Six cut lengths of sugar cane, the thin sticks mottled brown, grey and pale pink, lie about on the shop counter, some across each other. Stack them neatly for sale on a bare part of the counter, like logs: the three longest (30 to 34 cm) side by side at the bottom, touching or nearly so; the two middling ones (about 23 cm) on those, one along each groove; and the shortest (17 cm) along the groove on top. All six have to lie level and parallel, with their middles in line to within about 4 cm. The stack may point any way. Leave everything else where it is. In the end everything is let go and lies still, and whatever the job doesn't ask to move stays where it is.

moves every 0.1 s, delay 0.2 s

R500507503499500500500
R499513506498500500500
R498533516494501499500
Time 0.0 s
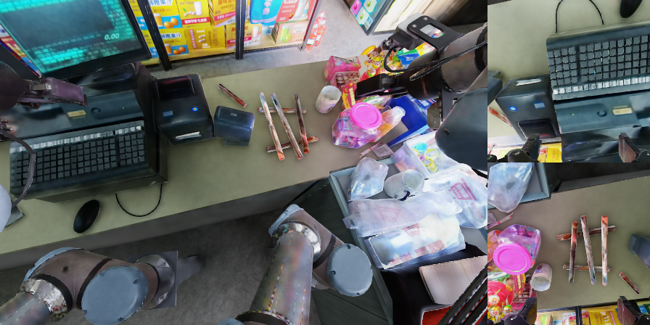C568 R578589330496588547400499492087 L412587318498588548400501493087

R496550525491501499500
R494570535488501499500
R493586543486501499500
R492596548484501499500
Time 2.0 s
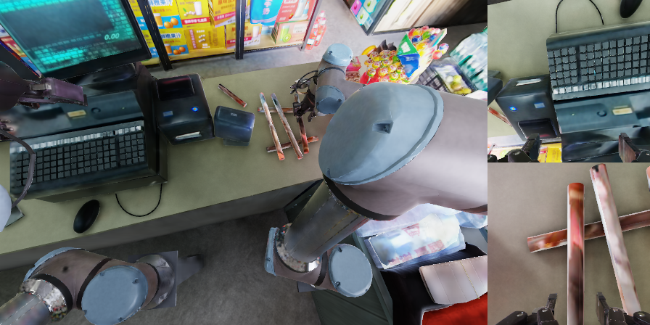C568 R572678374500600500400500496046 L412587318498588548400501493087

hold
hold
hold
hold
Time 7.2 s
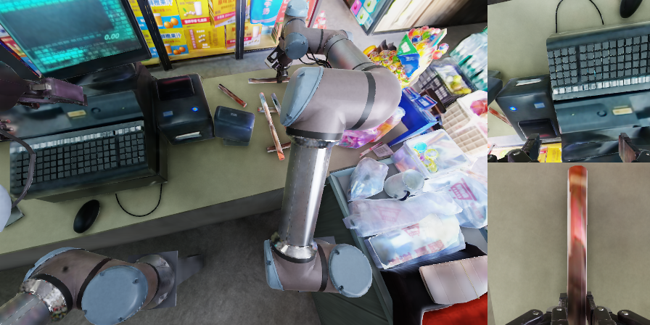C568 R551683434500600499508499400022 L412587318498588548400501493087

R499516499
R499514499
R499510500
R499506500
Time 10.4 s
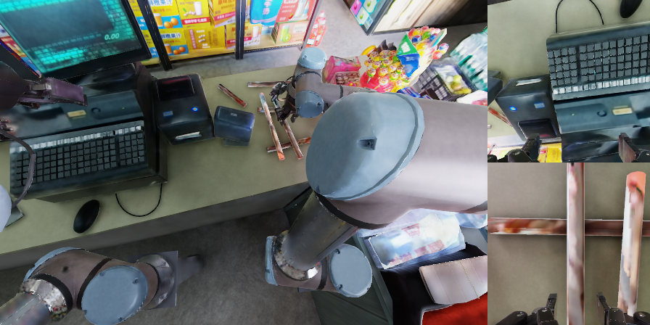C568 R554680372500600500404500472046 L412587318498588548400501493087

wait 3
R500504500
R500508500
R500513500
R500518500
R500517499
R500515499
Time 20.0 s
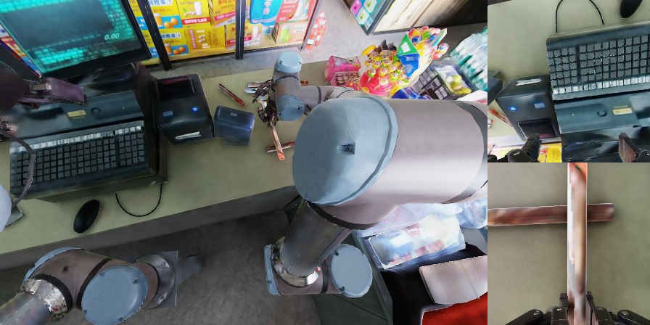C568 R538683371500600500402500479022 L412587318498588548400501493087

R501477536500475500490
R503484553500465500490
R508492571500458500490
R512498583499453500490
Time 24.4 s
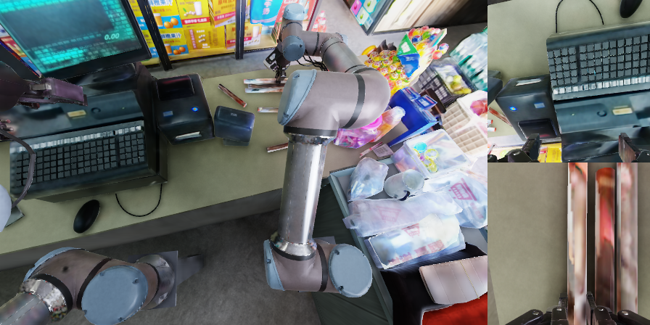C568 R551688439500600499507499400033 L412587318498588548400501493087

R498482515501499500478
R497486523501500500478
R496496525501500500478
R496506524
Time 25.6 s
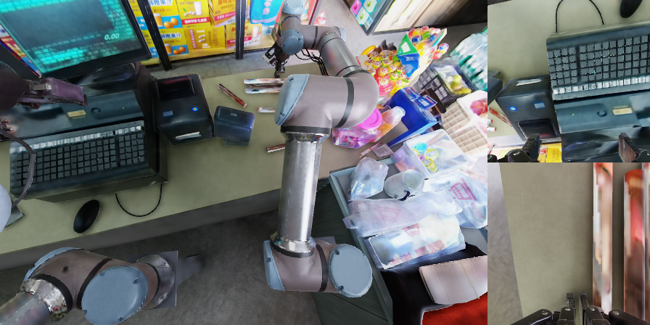C568 R550689446500600500507500400008 L412587318498588548400501493087

R500496487
R500495488
R500496492
R501496496
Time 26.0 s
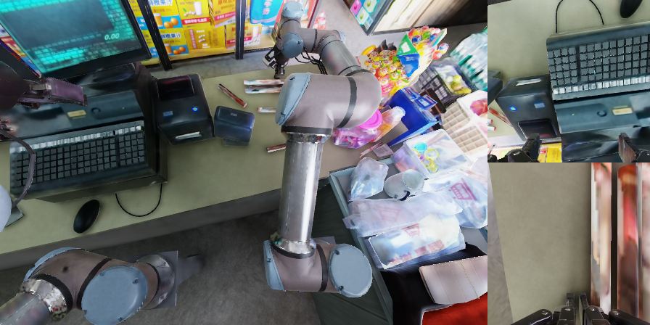C568 R550690443500600499507499400007 L412587318498588548400501493087

R501497498
R501497500
R501497501
R500497501
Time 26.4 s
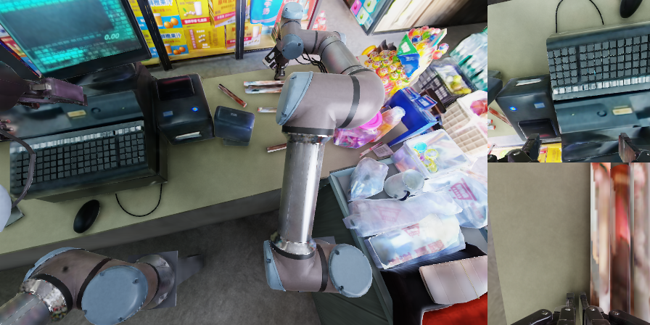C568 R550689441500600499507499400008 L412587318498588548400501493087

R500498501
R500498501
hold
hold
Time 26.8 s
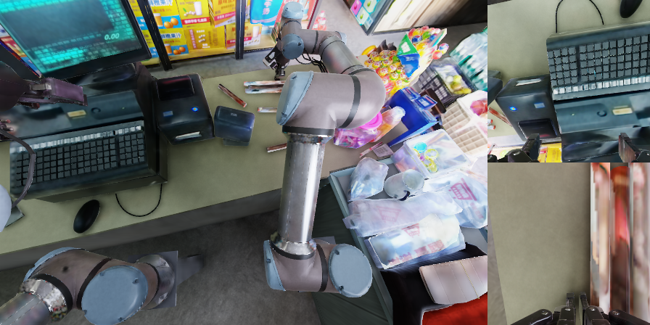C568 R550689442500600500507500400008 L412587318498588548400501493087

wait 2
R499496502
R499492503
R499485503
R499480502
R500472490500502500500
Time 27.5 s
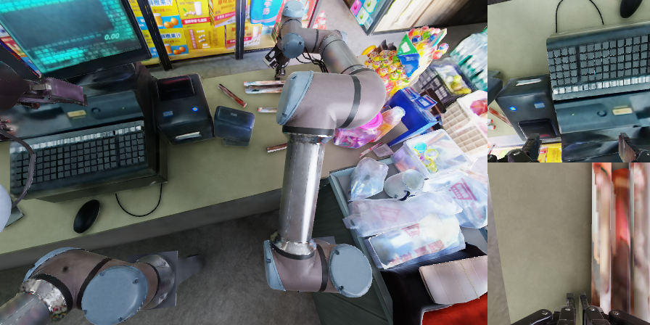C568 R550687442500600500507500400008 L412587318498588548400501493087

R500466478
R502469451500504500500
R504477426499505500500
R506489406500504500538
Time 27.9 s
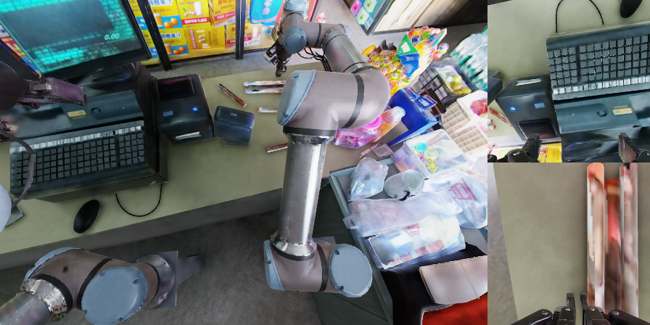C568 R550680439500600500506500400008 L412587318498588548400501493087

R507500392500504500538
R507513391500503500538
R507522394500503500538
R505524414500502500530
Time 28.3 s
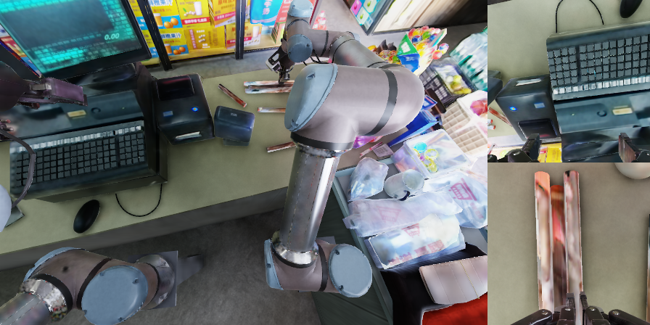C568 R552677418501600500503500400016 L412587318498588548400501493087

R503524434499502500514
R502518457
R501512474
R501507486
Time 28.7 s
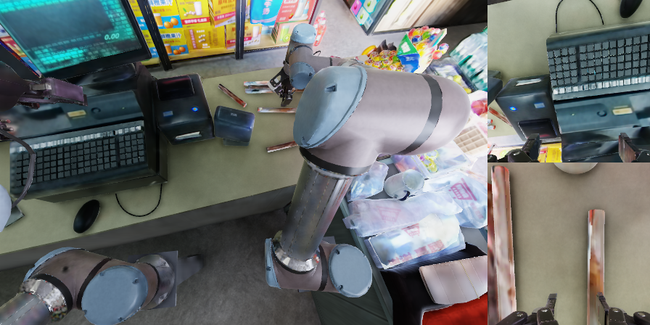C568 R553683398500600500501500400046 L412587318498588548400501493087

R500504493
R500502497
hold
hold
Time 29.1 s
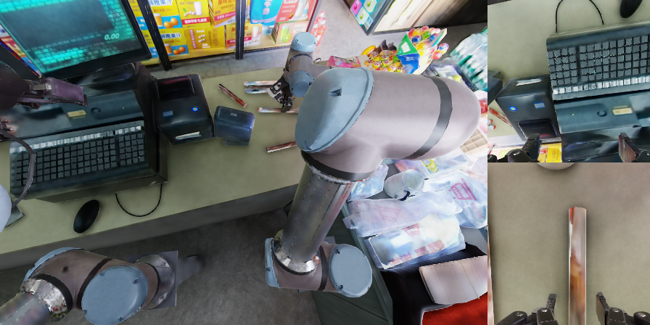C568 R553685394500600499500499400046 L412587318498588548400501493087

R500499502
R500499502
R500499502
hold
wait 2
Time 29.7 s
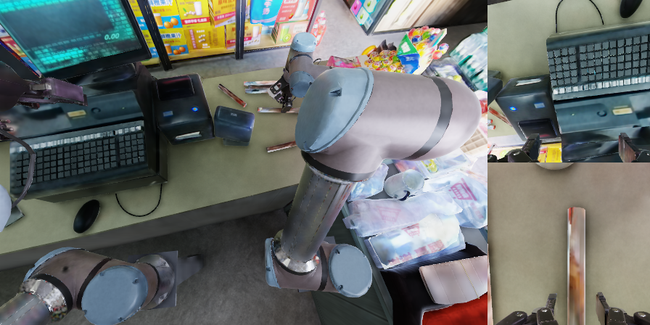C568 R553684395501600500500500400046 L412587318498588548400501493087

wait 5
R499504499
R499507498
R499512499
R499515499
R499514499
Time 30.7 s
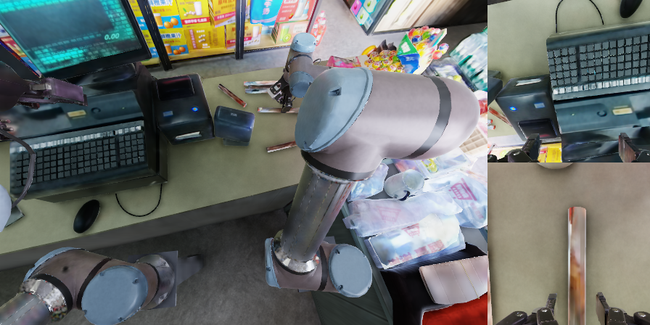C568 R553685394500600499500499400046 L412587318498588548400501493087

R499512500
R499508500
R500504500
R500501500501500500460
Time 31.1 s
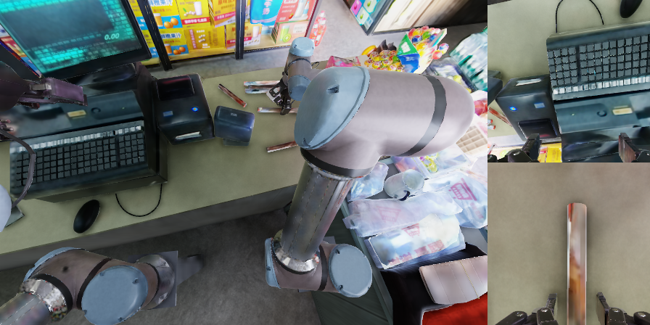C568 R553689394500600499500499400046 L412587318498588548400501493087

R500499500501500500460
R500498500501500500460
R500497500
R500489502500500500462
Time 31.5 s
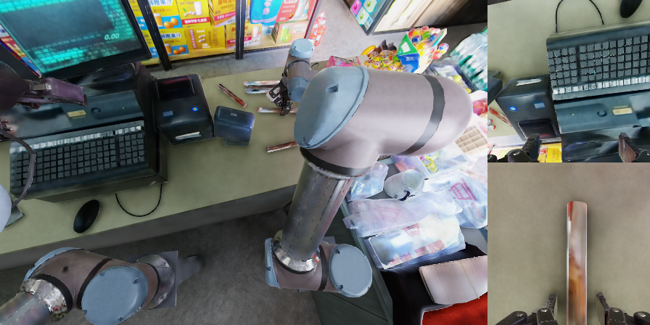C568 R553689394501600500500500400038 L412587318498588548400501493087

R500482504500500500478
R500473522500500500478
R499466541500500500478
R500470566500498500490
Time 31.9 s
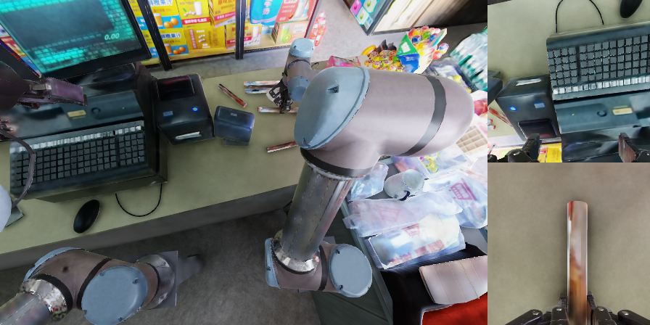C568 R553687394501600499500499400022 L412587318498588548400501493087

R500478586500497500490
R500484593500495500490
R500488594500494500490
R500491577500495500490
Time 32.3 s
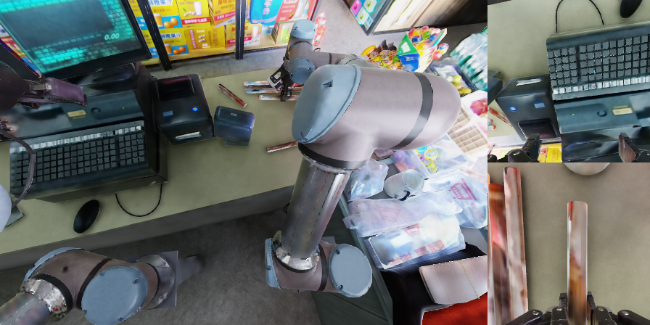C568 R553680411501600500502500400022 L412587318498588548400501493087

R500494561500495500490
R499497540500497500490
R499498524
R499500513
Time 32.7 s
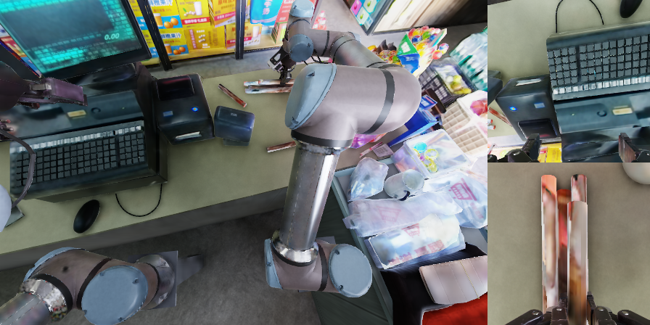C568 R553678429501600500506500400022 L412587318498588548400501493087

R499500506
R500500503
hold
hold
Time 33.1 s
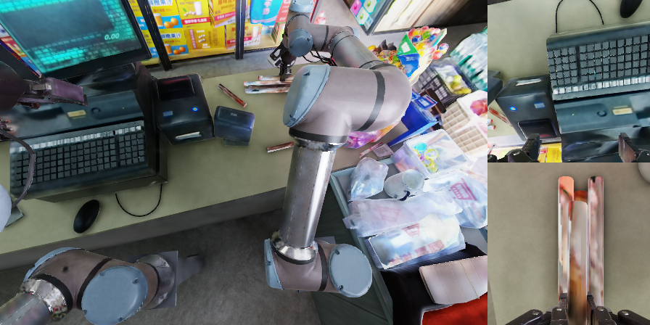C568 R553678432501600500507500400022 L412587318498588548400501493087

hold
hold
hold
hold
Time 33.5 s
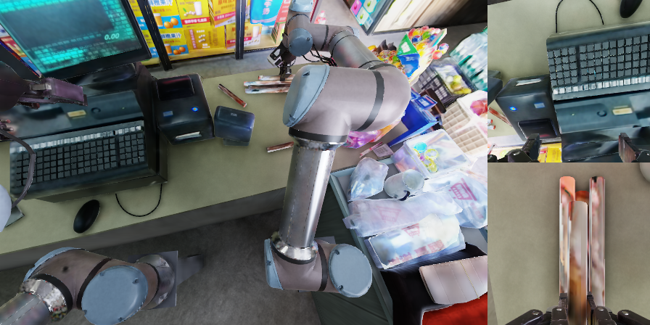C568 R553678432501600500507500400022 L412587318498588548400501493087

R500505499
R500509499
R500514499
R500518499
R500516499
R500514500
R500510500
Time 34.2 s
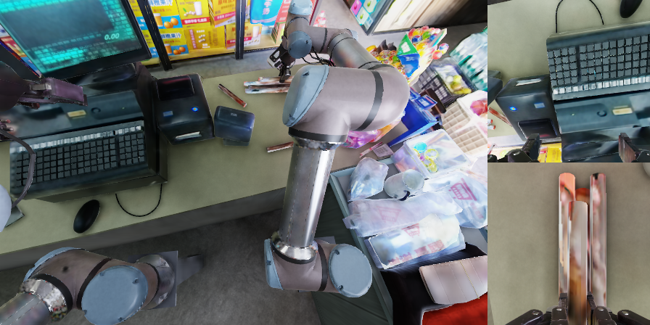C568 R553681432501600500507500400022 L412587318498588548400501493087

R500506500
R500503500500500500514
R500501500500500500508
R500494500500500500508
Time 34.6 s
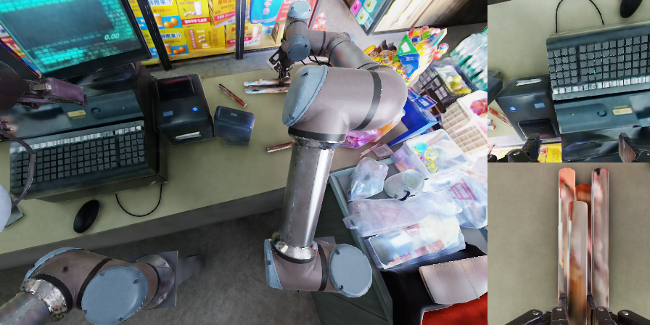C568 R553683432501600500507500400022 L412587318498588548400501493087

R500486500500500500508
R500474494500499500508
R500463488500498500500
R502464465501497500500
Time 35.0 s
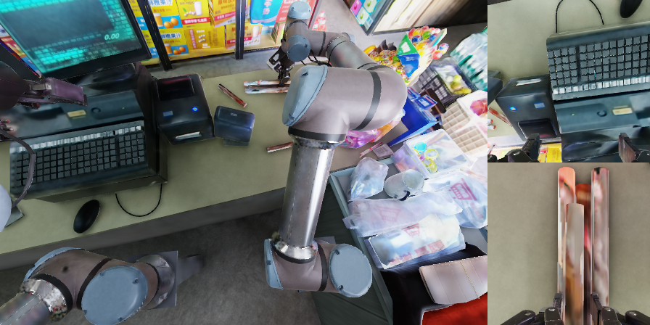C568 R553683432500600499507499400030 L412587318498588548400501493087

R504472443500496500500
R506483419500495500516
R508492404500494500516
R506497393501493500516
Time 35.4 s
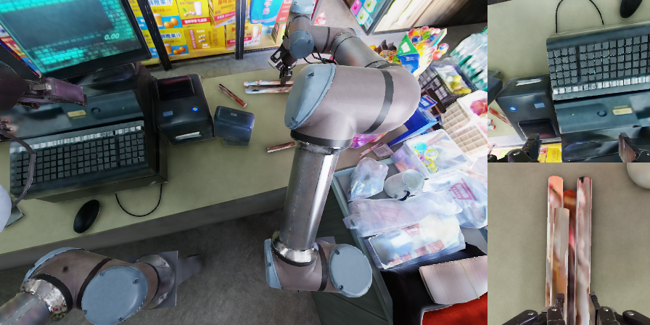C568 R553675423500600499510499401030 L412587318498588548400501493087

R505500387501493500516
R501500385501492500509
R498499383500491500500
R492500384500491500500
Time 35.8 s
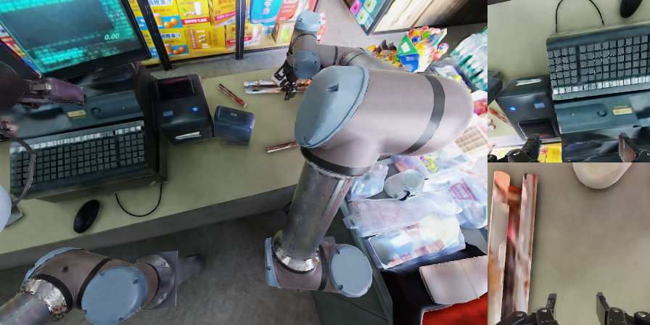C568 R554675397500600500516500401046 L412587318498588548400501493087

R487502384500491500500
R476509388500492500500
R467516392501494500500
R455522408501496500500
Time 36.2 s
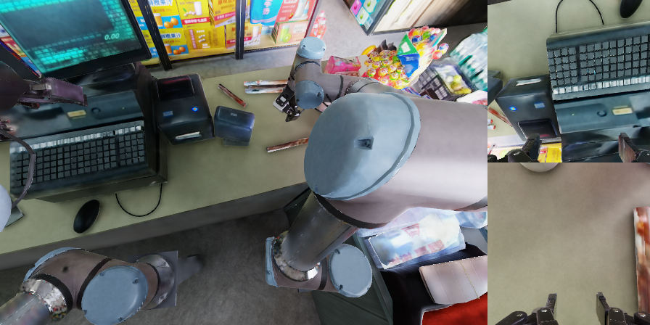C568 R552676369500600499523499403046 L412587318498588548400501493087

R448527423
R451524446
R457520463
R471512478
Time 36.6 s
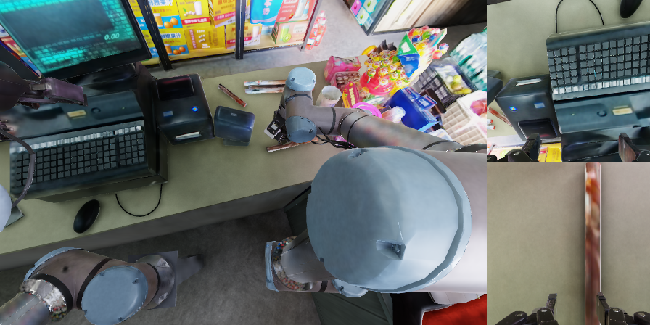C568 R541681348500600500526500404046 L412587318498588548400501493087

R482506488
R490503494
R495501497
R498501499
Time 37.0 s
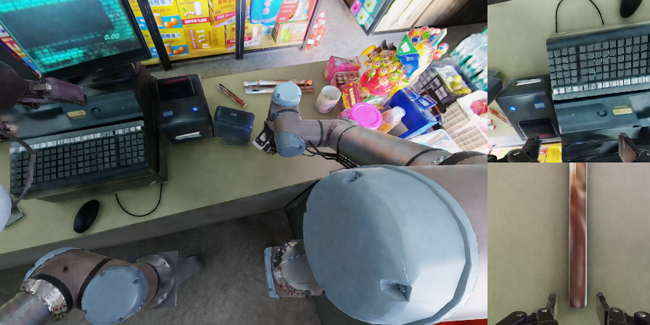C568 R534684343501600500527500404046 L412587318498588548400501493087

hold
hold
hold
hold
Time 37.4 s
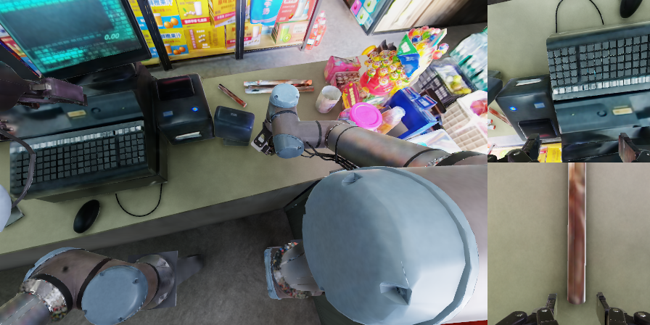C568 R533685342501600500527500404046 L412587318498588548400501493087

R501503500
R501506500
R501511500
R500514500
R500514500
R500512500
R500508500
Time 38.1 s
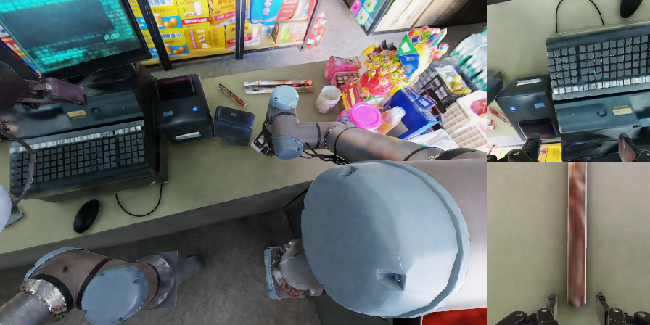C568 R533687342500600500527500404046 L412587318498588548400501493087

R500504500
R500501500500500500460
R500499500500500500460
R500498500500500500460
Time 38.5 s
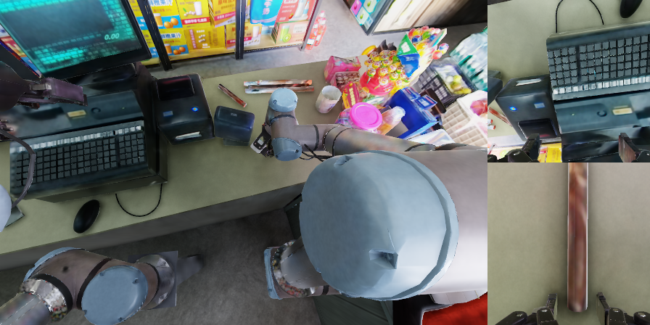C568 R533689342500600500527500404046 L412587318498588548400501493087

R500497500
R502490499500499500463
R504483498500498500478
R509473508500487500478
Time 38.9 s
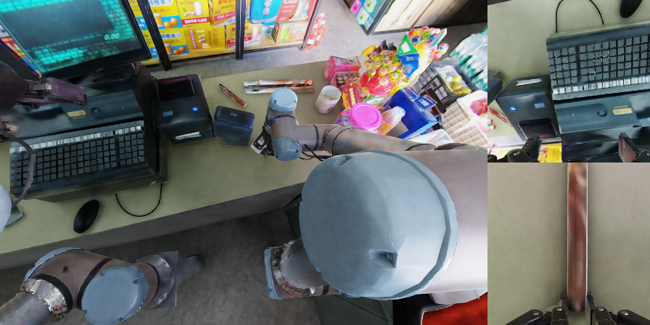C568 R533689342501600500527500404022 L412587318498588548400501493087

R514466518500476500478
R517467541500463500490
R518470562500454500490
R515477582500460500490
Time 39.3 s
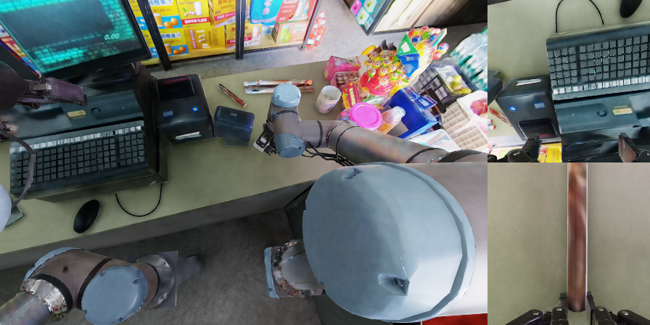C568 R535683344501600500539500408022 L412587318498588548400501493087

R511485596500469500490
R504491606500489500490
R498495612500505500490
R488498613500522500490
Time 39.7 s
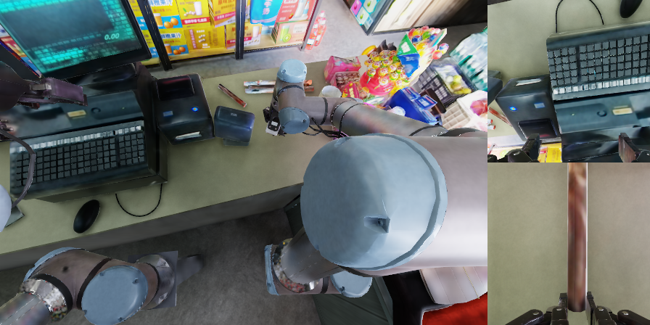C568 R539678364500600500565500424022 L412587318498588548400501493087

R481499612500534500490
R470500609500542500490
R463500606500547500490
R458500598500543500490
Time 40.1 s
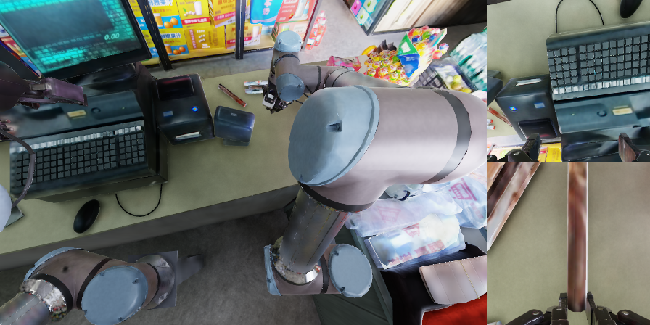C568 R536677392500600500550500413022 L412587318498588548400501493087

R455501591500538500490
R461501572500527500490
R468501556500518500490
R478501536500511500490
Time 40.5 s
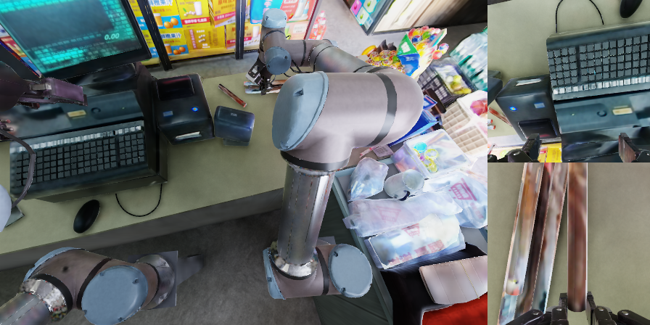C568 R527677415500600500517500401022 L412587318498588548400501493087

R487500522500506500490
R493500511
R496499506
R498499503
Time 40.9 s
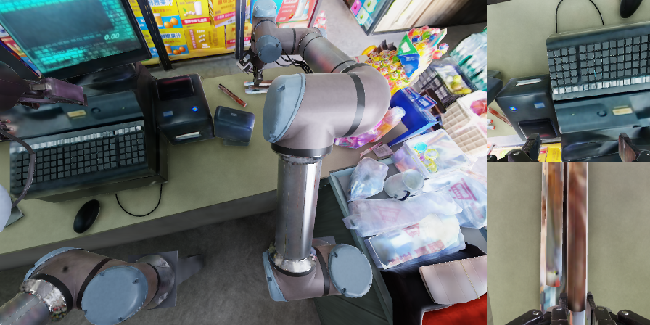C568 R522678424500600500508500400022 L412587318498588548400501493087

hold
hold
hold
hold
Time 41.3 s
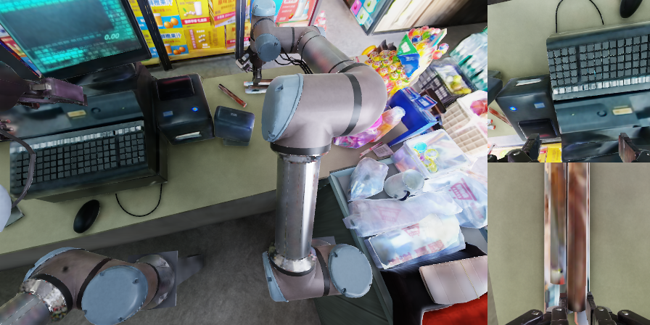C568 R521678424500600500507500400022 L412587318498588548400501493087

hold
R500505499
R500509499
R500514499
R500518499
R500517499
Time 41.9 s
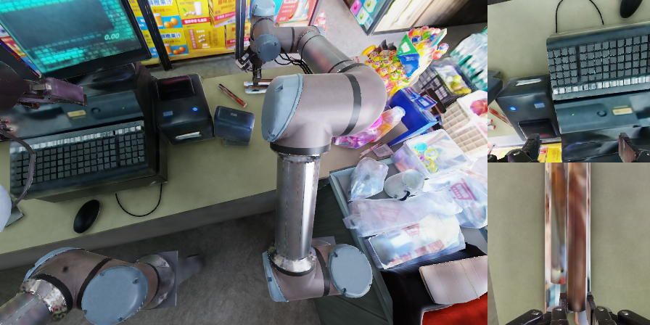C568 R521679424500600500507500400022 L412587318498588548400501493087

R500514499
R501510499
R501506499
R501504500500500500514
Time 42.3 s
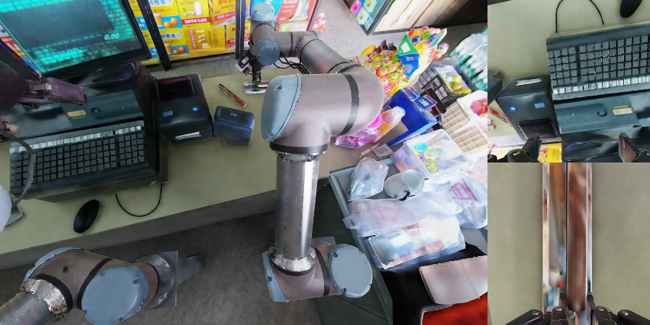C568 R521682424500600500507500400022 L412587318498588548400501493087

R501502500500500500508
R501496500500501500508
R501489500500502500508
R500478499500511500508
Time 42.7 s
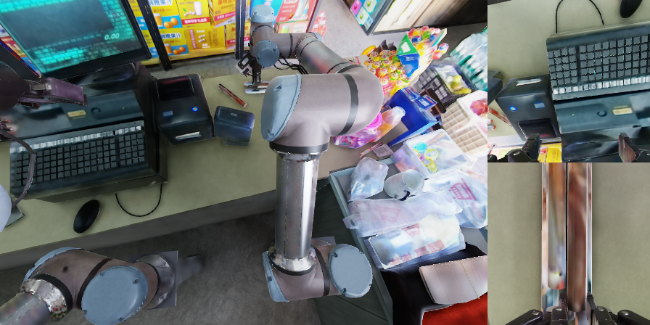C568 R521683424500600500507500400022 L412587318498588548400501493087

R499467498500520500500
R483468493501532500500
R467475486501541500500
R448493480501546500516
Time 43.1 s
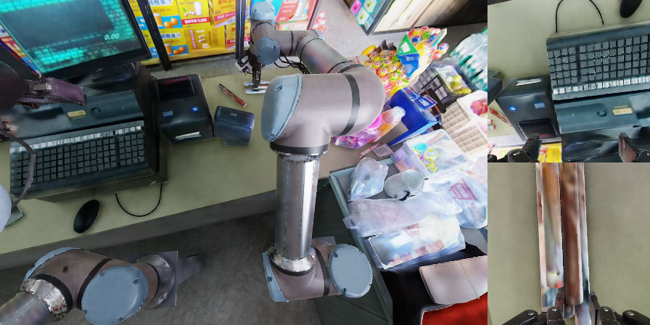C568 R521679424500600499496499400030 L412587318498588548400501493087

R435508477501549500516
R434519476500546500516
R436525477500543500516
R449526480500534500509
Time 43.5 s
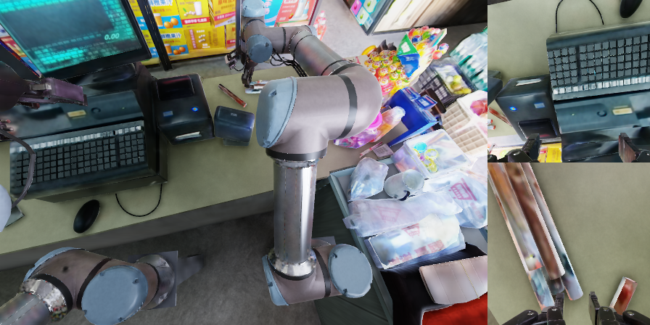C568 R509677419500600500459500409037 L412587318498588548400501493087

R461522484500526500500
R475515489500517500500
R485509493500510500500
R492505496500505500500
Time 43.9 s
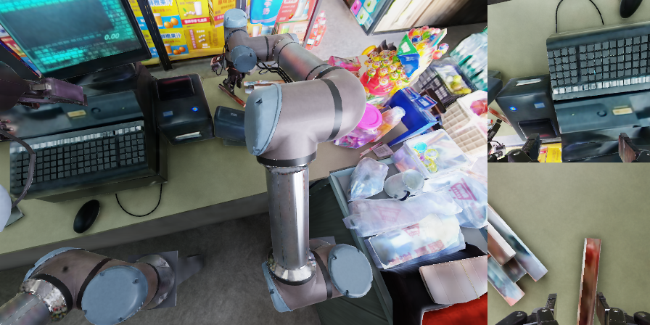C568 R497683415500600500436500423046 L412587318498588548400501493087

R496503498
R498501499
hold
hold
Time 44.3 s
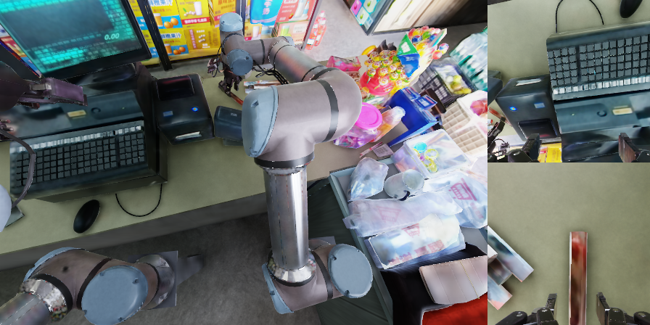C568 R495684414500600500432500426046 L412587318498588548400501493087

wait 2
R500503500
R500507499
R500512499
R500516499
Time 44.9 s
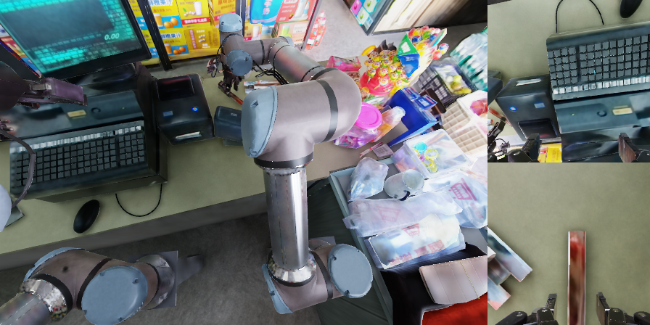C568 R495685414500600500432500426046 L412587318498588548400501493087

R500515500
R500513500
R500508500
R500503500
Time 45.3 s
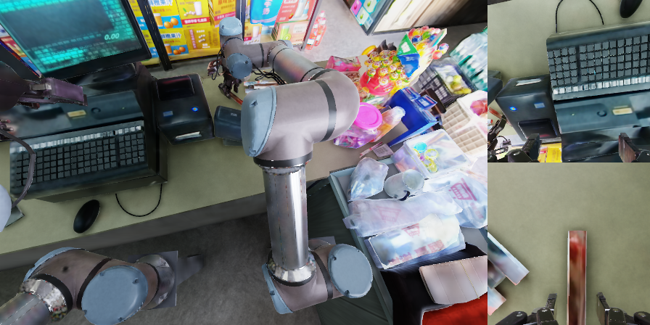C568 R495688414500600500432500426046 L412587318498588548400501493087

R500500500500500500460
R500499500500500500460
R500498500500500500460
R500498500
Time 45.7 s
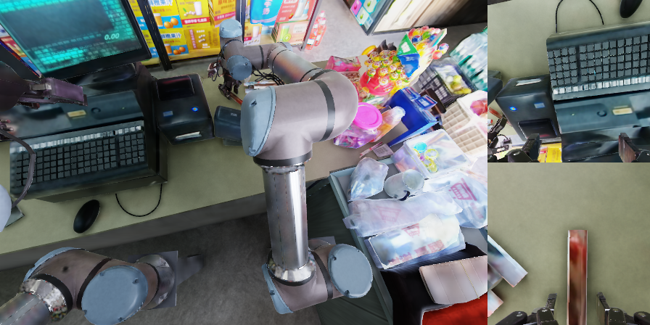C568 R495689414500600500432500426046 L412587318498588548400501493087

R501491500500499500463
R503485501500498500478
R517472503500491500478
R530461506501485500478
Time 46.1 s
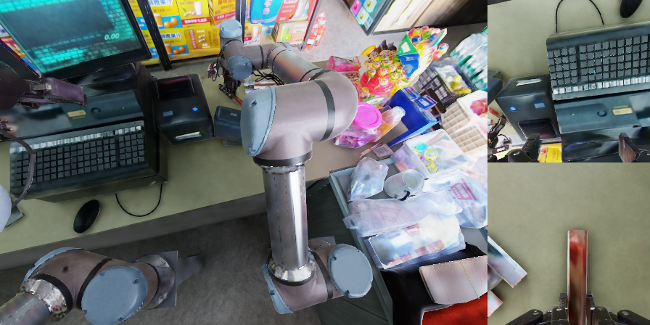C568 R495689413500600499433500426022 L412587318498588548400501493087

R554459510501476500490
R573460512501469500490
R589470514500463500490
R598478517500460500490
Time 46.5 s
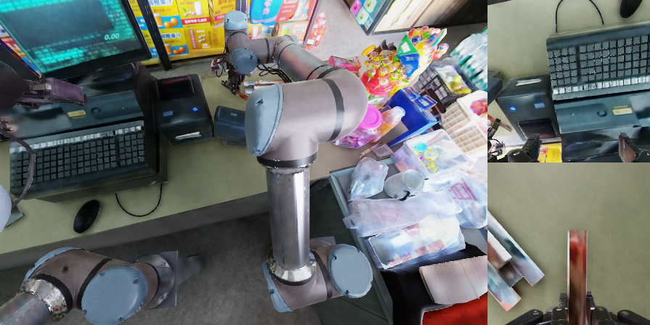C568 R503681415500600500444500417022 L412587318498588548400501493087

R602486523500459500490
R604491529500460500490
R597495533500463500490
R589496536501467500490
